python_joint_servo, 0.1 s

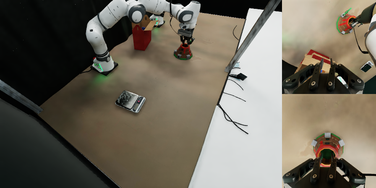R joints 46 59 1 -54 -1 113 144, 551 38 98, 0 -1 -100, -99 15 0, 37. L joints -43 -12 -14 -132 -14 130 -91, 262 72 311, -2 -25 -97, 69 -71 17, 31. Camera 811 -1087 771, -37 48 -80, 84 54 -6
right.servo_j([0.794, 1.032, 0.018, -0.947, -0.012, 1.979, 2.520])
right.gripper.move(0.037)
left.servo_j([-0.757, -0.213, -0.241, -2.308, -0.253, 2.272, -1.597])
left.gripper.move(0.031)

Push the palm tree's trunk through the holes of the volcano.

right.gripper.move(0.077)
left.servo_j([-0.730, -0.191, -0.207, -2.344, -0.329, 2.348, -1.565])
left.gripper.move(0.030)
